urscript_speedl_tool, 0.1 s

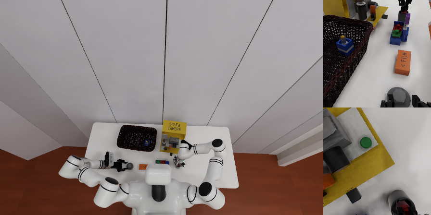R 144 1370 338, 0 100 0, 79 0 -61, 12. L -255 1376 326, 70 70 14, 17 2 -98, 38. Camera 1435, 1 85 52, 100 -1 0

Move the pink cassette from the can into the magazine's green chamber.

speedl(in_tool([-0.003, 0.002, -0.089, 0.00, 0.00, 0.00]), a=5) # right
rq_move(255) # right
speedl(in_tool([0.166, -0.057, -0.023, -0.05, 0.29, 0.73]), a=5) # left
rq_move(163) # left
